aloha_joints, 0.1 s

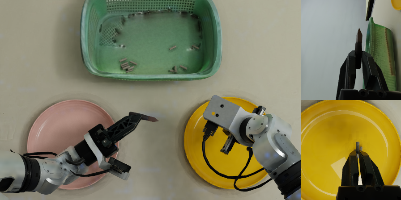R joints -53 -66 59 -3 32 49 45, 310 -156 48, 23 29 -93, 92 -39 10, 4. L joints -65 55 -119 -14 13 22 58, 294 33 107, 65 -76 9, 11 -3 -99, 11. Camera 81 -18 927, 30 3 -95, 11 -99 0
[-1.138, 0.952, -2.072, -0.236, 0.223, 0.387, 1.016, 0.13, -0.924, -1.147, 1.023, -0.058, 0.561, 0.850, 0.791, 0.05]

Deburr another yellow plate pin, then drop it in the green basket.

[-1.138, 0.952, -2.072, -0.236, 0.223, 0.387, 1.016, 0.00, -0.880, -1.174, 0.916, -0.506, 0.604, 0.970, 0.486, 0.00]
